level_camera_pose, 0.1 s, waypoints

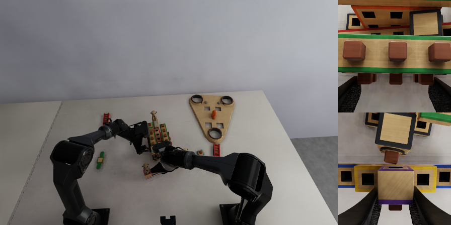R -28 801 303, -10 98 20, 93 2 37, 31. L -140 820 441, 49 86 11, 21 0 -98, 77. Camera 887, -2 79 62, 100 3 0
R493700326490598520593502537031 L465705360549586511521500402077

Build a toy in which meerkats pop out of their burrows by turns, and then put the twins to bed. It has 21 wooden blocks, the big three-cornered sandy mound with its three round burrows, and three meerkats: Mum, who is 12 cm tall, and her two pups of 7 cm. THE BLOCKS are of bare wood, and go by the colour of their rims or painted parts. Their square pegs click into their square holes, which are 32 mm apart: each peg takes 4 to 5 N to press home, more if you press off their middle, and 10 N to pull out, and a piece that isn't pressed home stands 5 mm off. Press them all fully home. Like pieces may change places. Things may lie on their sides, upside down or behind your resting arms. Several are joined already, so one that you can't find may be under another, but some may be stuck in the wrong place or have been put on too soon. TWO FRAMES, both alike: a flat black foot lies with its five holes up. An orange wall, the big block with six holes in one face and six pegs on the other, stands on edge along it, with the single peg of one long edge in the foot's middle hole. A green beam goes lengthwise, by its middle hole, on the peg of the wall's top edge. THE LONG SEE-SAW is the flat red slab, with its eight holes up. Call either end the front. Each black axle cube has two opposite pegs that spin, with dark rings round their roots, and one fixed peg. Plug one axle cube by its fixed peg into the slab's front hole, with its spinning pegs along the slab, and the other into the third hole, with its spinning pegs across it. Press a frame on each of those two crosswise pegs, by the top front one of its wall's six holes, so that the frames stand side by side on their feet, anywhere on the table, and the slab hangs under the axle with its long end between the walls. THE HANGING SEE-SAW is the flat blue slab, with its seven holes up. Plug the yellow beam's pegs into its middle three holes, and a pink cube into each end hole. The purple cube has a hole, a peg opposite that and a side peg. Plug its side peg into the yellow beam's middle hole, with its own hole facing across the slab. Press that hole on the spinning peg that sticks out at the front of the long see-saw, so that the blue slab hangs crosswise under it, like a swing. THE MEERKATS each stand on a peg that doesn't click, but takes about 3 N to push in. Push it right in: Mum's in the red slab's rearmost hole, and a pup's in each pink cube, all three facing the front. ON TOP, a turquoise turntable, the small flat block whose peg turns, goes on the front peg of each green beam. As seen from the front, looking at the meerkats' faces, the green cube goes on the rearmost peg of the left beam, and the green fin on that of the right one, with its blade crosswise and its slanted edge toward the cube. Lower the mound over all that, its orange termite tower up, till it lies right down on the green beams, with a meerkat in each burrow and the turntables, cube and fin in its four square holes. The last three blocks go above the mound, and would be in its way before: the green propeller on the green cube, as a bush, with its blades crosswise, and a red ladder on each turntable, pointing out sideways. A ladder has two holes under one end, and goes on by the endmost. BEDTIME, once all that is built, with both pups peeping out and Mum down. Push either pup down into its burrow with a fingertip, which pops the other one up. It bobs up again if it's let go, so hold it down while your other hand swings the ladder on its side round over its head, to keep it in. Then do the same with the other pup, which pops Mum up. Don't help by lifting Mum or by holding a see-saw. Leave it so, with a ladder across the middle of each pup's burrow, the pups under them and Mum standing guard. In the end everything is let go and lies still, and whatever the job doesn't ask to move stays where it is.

R492700327490598520593502537000 L465705359549586511521501402036
